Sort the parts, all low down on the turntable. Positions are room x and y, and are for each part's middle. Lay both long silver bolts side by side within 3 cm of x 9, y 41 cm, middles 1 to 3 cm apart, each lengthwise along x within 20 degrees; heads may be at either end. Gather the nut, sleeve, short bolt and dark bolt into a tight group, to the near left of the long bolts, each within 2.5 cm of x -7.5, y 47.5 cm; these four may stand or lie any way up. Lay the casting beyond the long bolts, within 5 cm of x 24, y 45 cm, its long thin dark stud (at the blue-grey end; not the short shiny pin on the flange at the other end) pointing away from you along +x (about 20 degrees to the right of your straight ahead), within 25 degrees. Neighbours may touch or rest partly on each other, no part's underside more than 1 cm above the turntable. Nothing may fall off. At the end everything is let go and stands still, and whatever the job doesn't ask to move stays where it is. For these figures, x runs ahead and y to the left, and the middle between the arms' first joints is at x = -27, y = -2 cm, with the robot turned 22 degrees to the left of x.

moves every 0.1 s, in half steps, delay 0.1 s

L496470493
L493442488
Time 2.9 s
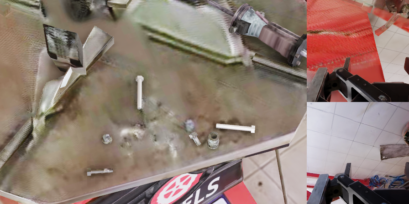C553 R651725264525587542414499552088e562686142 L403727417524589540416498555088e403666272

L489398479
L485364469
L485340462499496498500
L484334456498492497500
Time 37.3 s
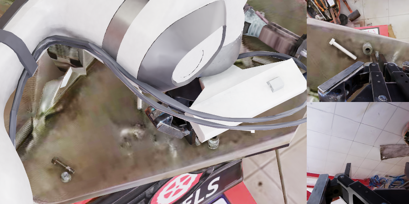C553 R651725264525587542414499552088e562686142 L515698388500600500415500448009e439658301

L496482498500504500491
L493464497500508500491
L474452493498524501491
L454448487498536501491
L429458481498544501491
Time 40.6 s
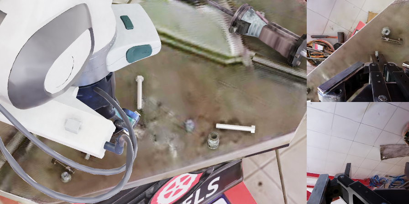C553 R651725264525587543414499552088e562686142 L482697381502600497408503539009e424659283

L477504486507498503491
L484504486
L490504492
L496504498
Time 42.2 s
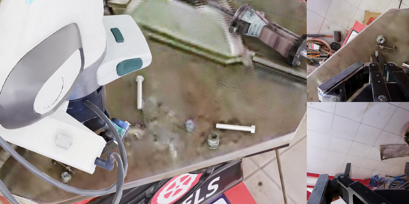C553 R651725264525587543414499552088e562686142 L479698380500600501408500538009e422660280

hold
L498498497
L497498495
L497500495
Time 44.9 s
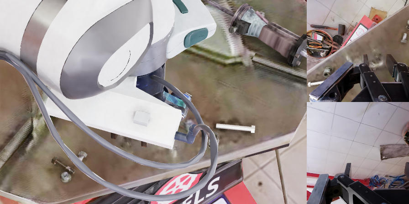C553 R651725264525587543414499552088e562686142 L498689382498600502404498526035e431658292

L593496512497486495500
L583496511497486495500
L572494509497488495500
L552494507495492496500
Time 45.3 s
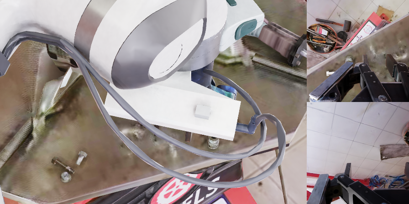C553 R651725264525587543414499552088e562686142 L509689383498600502402498520035e436658298

L543494504496492498500
L537494503498490497500
L534496502498490497500
L532496501498492497500
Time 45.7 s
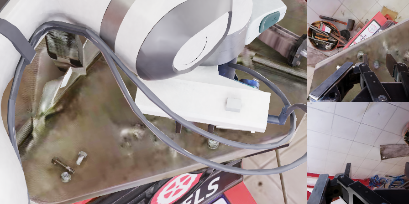C553 R651725264525587543414499552088e562686142 L516689384499600501401499514035e440658303

L524498501499494498500
L523500502499494498500
L523500502499492498500
L525502503499490498500
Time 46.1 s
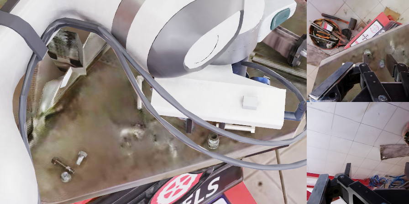C553 R651725264525587543414499552088e562686142 L518689385499600501401499511035e441659304

L521500503499490498500
L515500502
L511498502
L507498500
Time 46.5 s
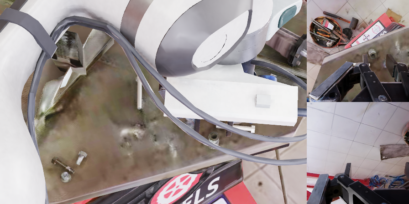C553 R651725264525587543414499552088e562686142 L520690385500600500400500506035e442659306

L506496498
L506498498
L506498498
L504500500
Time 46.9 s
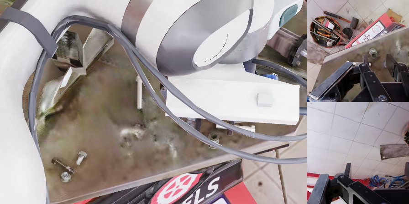C553 R651725264525587543414499552088e562686142 L521689385500600500400500506035e442659306

hold
hold
hold
hold
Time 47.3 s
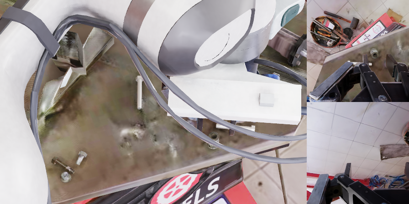C553 R651725264525587543414499552088e562686142 L521690385500600500400500506035e442659306

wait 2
L500512500
L500522500
L500528500
L499532498
L500532500
L500530500
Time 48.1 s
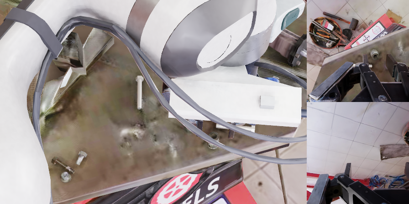C553 R651725264525587543414499552088e562686142 L521692385499600499400499506035e443659306

L499528498
L498526497
L497524495
L497520495
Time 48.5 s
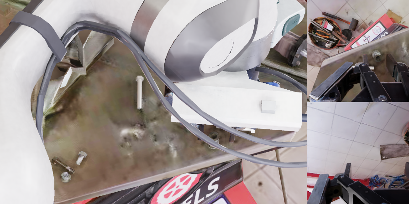C553 R651725264525587543414499552088e562686142 L522695386498600499400499506035e443659306

L494516494
L493510493
L493508493
L493506493
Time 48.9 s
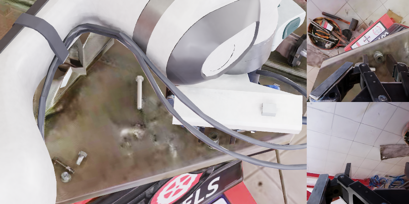C553 R651725264525587543414499552088e562686142 L522696386498600499400498506035e442659306

L493506493
L492508491
L489508490
L490510492
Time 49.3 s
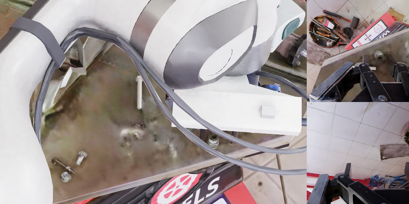C553 R651725264525587543414499552088e562686142 L522696386500600501400500506035e441659304

L494508494
L499506498
L501504502
L504500502
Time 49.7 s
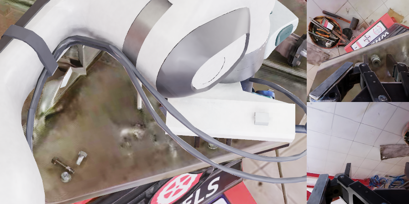C553 R651725264525587543414499552088e562686142 L521697385500600500400500505035e440659303

L505498504
L505498504
L505498504
L505498504
L504498502
L504498502
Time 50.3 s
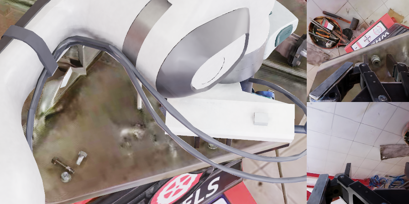C553 R651725264525587543414499552088e562686142 L521697385500600500400500506035e440659303

L504498502
L504498502500502500465
L504498502500502500465
L504498502500500500467
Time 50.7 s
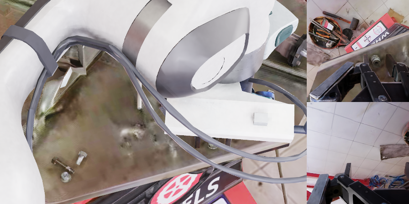C553 R651725264525587543414499552088e562686142 L521697385500600500400500507018e440659303

L504500502500500500483
L504500502500500500487
L502500503498500501487
L502500503498500501487
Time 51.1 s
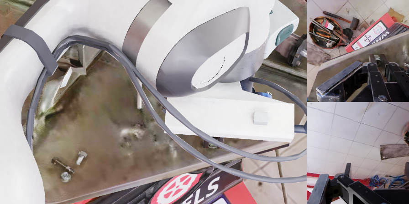C553 R651725264525587543414499552088e562686142 L521697385500600500400500507014e440659303

hold
hold
L498500497
L495500496
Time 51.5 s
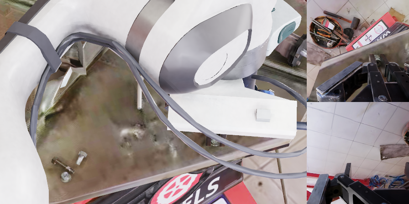C553 R651725264525587543414499552088e562686142 L522697386500600500400500507014e441659304

L493482493500494500490
L490464492500488500490
L476454489500472500490
L461450487500458500490
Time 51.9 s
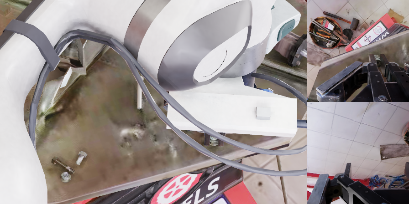C553 R651725264525587543414499552088e562686142 L521694384500600500400500503014e441659304

L437462483500450500490
L417474477502446499490
L401486470502442499490
L393494461502442499490
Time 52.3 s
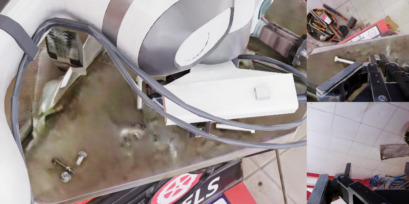C553 R651725264525587543414499552088e562686142 L514689384500600499402499482014e439658302

L388504455502442499490
L386510451502442499490
L394516451502440499490
L400518454502440499490
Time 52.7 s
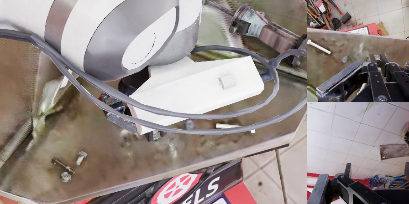C553 R651725264525587543414499552088e562686142 L498686380500600499412499453014e432658293

L414520457502440499490
L423522461502440499490
L434524466502442499490
L442526468503442501490
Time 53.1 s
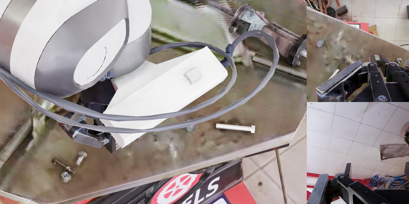C553 R651725264525587543414499552088e562686142 L488687377500600499429499430014e428658285

L452532473503446501490
L463538476502452499490
L474542478503466498490
L482542483504480500490
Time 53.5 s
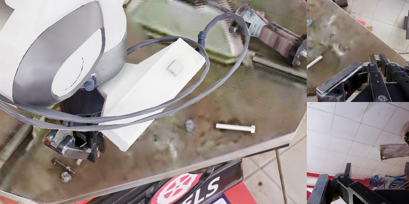C553 R651725264525587543414499552088e562686142 L483689375499600498444498417014e427659281

L488538489506488498490
L491534489506490498490
L491532489506492498490
L491530489506492498490
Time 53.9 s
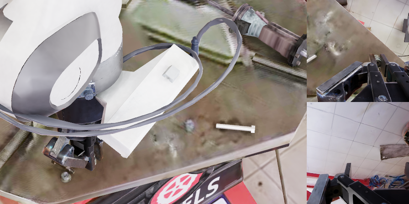C553 R651725264525587543414499552088e562686142 L483693374499600497448497415014e426659280

L493528488506492498490
L493526488508492497490
L493524488508492497490
L491520489508494497490
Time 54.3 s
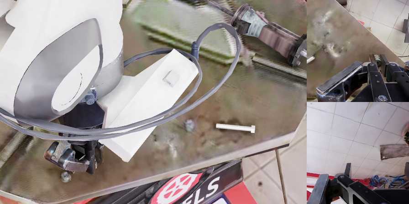C553 R651725264525587543414499552088e562686142 L483694374499600497448497415014e426659279

L491518489506494498490
L491516489506494498490
L492514491506494498490
L492514491506494498490
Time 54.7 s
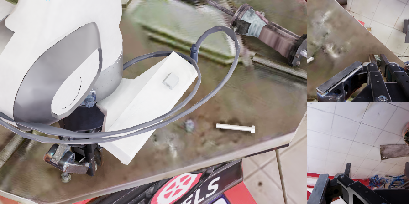C553 R651725264525587543414499552088e562686142 L483695374499600497448497415014e426660278

L491514489504494500490
L491514489
L495512492
L498508497
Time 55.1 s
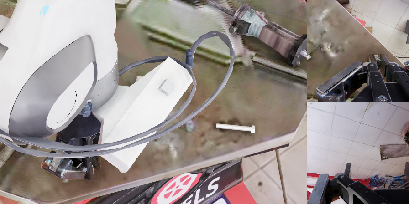C553 R651725264525587543414499552088e562686142 L481696373500600500450500413014e425660275

L501504502
L503500505
L503498505
L503498505
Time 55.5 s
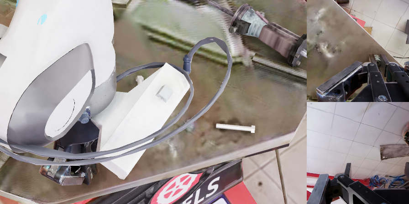C553 R651725264525587543414499552088e562686142 L481697372500600500451500413014e425661273

L503498505
L503498505
L503498505
L503498505
L503498505
L503498505500500500514
L503496505500500500507
L502496503500500500507
L502496503
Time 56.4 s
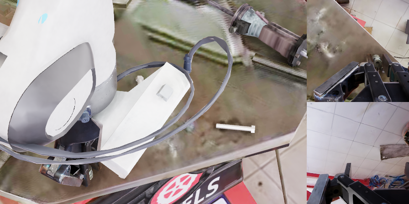C553 R651725264525587543414499552088e562686142 L481697373500600500451500413022e425661274

hold
hold
hold
hold
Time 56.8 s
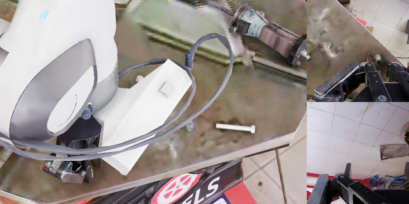C553 R651725264525587543414499552088e562686142 L482697374500600500451500413020e425660274

L498500497
L498500497
L498500497
L498500497
L497476495
L495452492
L516426511503502501500
L537410533507504500500
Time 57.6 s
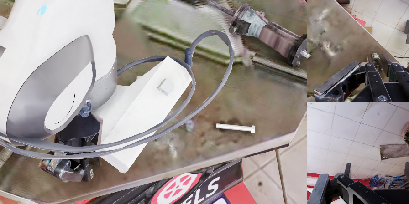C553 R651725264525587543414499552088e562686142 L482692372500600501451501413020e426660276

L559432555507506500538
L572458568507506503538
L578482574506504506536
L578496578506504506523
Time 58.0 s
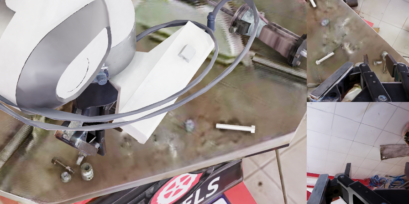C553 R651725264525587543414499552088e562686142 L489683378503600505449505414041e429659282

L576498582509504506511
L574496583511504507500
L550494563510504505500
L551492562512504504500
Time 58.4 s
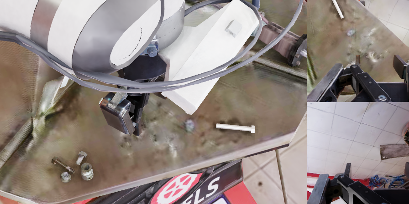C553 R651725264525587543414499552088e562686142 L502684388502600506447506416058e435658295

L555490565513504506500
L564490571515504505500
L552492557513504506500
L557494561512504504500
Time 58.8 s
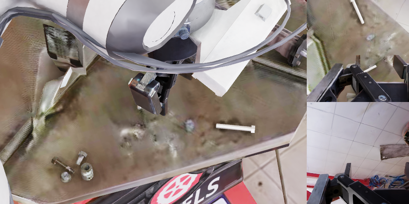C553 R651725264525587543414499552088e562686142 L509683395502600509446509417058e439658302

L559494567512504504500
L569492575515504505500
L555492560512502504500
L561494563512502504500
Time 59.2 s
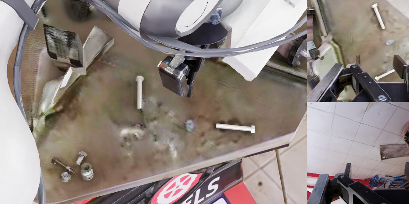C553 R651725264525587543414499552088e562686142 L517683402502599512444511418058e444660311

L563492566512504504500
L569490572514504503500
L554492556509504504500
L553494554511504502500
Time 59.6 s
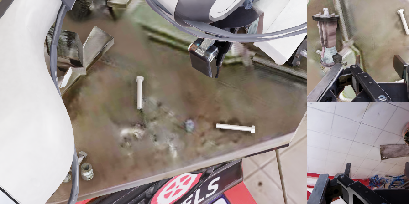C553 R651725264525587543414499552088e562686142 L527684411502599517443515419058e451665321

L549492552514504503500
L548490550515504502500
L541488538513502501500
L536490534513502501500
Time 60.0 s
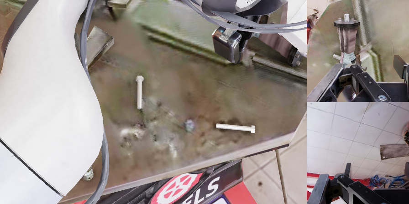C553 R651725264525587543414499552088e562686142 L534684417503598520441518421058e457670328

L529490534514502500500
L524490530515504502500
L521490529515504502500
L518488524515504502500
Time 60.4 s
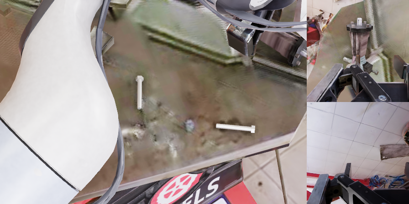C553 R651725264525587543414499552088e562686142 L538684420504597523441521422058e461672330

L518488524514504503500
L518490524514504503500
L519490526517504504500
L519492526517506504500
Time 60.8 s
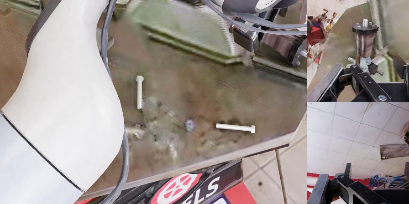C553 R651725264525587543414499552088e562686142 L540684421504597526440523423058e461673331

L514492522514504503500
L506492517512504504500
L502492515509504504500
L502492515509502504500
